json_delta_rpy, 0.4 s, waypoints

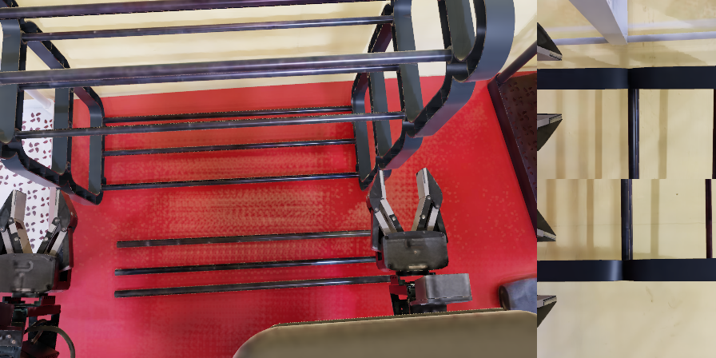R 301 -135 260, 100 0 0, 0 -100 0, 51. L 299 347 258, 100 -5 0, -5 -100 0, 51. Camera 164 50 902, 22 -1 -97, -5 -100 0

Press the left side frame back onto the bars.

{"right": {"position": {"x": -13.4, "y": -1.4, "z": 0.9}, "rotation": {"roll": -0.1, "pitch": -0.1, "yaw": -0.3}, "grip": 0.49}, "left": {"position": {"x": -12.0, "y": 5.9, "z": 1.9}, "rotation": {"roll": 0.0, "pitch": 0.0, "yaw": 1.2}, "grip": 0.49}}
